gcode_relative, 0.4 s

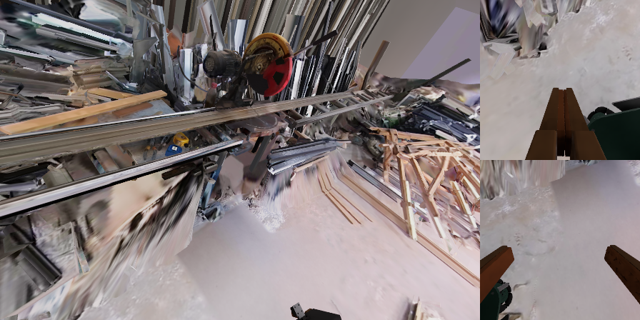R 402 -482 -44, 51 7 -85, 9 -100 -3, 72. L 372 298 -147, 39 -13 -91, -20 -98 5, 0. Base. Head -30 42. Camera 339 -16 677, 64 -50 -58, -38 -86 33

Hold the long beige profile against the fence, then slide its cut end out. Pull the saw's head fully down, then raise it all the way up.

T1 G91 G1 X31.3 Y-33.1 Z108.6 A2.3 B-10.3 C2.4 S72.0
T2 G91 G1 X54.5 Y-68.7 Z51.4 A-2.7 B-6.0 C-5.7 S0.0
